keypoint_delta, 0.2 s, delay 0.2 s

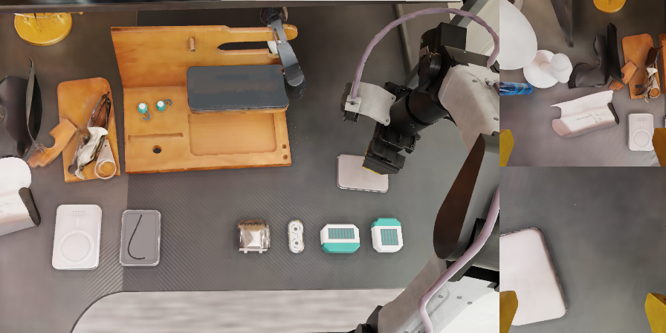R 307 822 359, -19 98 6, 31 0 95, 86. L -335 556 260, -2 88 47, 100 -1 6, 94. Camera 870, 11 94 34, 99 -11 0

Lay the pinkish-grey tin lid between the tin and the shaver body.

R489514457518498476476502494 L500500500500500500500500500
